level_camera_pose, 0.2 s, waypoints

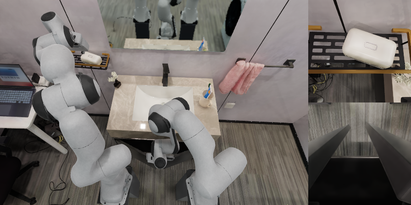R 36 1354 350, 2 92 40, -100 0 5, 75. L -486 750 821, 1 97 23, 100 0 -6, 78. Camera 1136, -1 85 52, 100 1 0
R509839338502592540400500505075 L379687455501597523600500494078

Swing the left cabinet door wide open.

R506839329503594534400500508074
